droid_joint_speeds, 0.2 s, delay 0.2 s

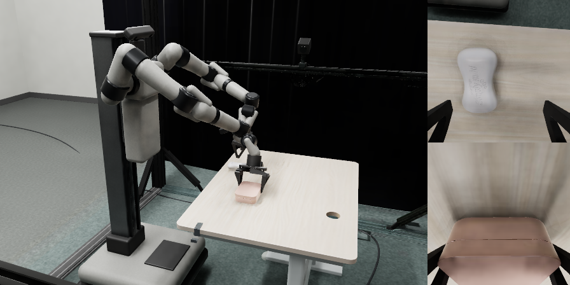R joints -57 -7 -86 -50 -12 57 -66, 484 -38 23, 0 -34 -94, 100 0 0, 86. L joints -40 55 -49 -98 -38 -57 -74, 370 198 77, -14 0 -99, -6 100 1, 90. Camera 817 -1391 724, -32 88 -34, 94 34 0

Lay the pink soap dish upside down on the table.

[0.01, 0.00, 0.01, 0.01, -0.02, 0.00, 0.00, 0.00, -0.01, 0.01, -0.01, 0.00, 0.00, 0.02, -0.03, 0.00]
